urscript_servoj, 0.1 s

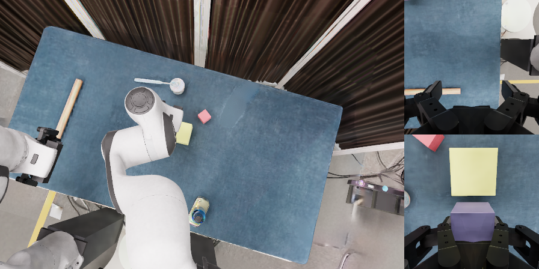R joints 21 24 8 -117 -5 140 73, 524 38 102, 0 0 -100, -100 -7 0, 44. L joints 0 -39 0 -153 0 112 45, 326 248 301, -4 1 -100, -100 1 4, 85. Camera 403 -150 1107, 13 4 -99, 30 -95 0
servoj([0.3622, 0.4114, 0.1459, -2.0389, -0.0874, 2.4410, 1.2763]) # right
rq_move(122) # right
servoj([-0.0035, -0.6893, -0.0076, -2.6719, -0.0006, 1.9483, 0.7865]) # left
rq_move(0) # left

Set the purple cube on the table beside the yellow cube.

servoj([0.3645, 0.4543, 0.1396, -2.0404, -0.0974, 2.4868, 1.2791]) # right
rq_move(242) # right
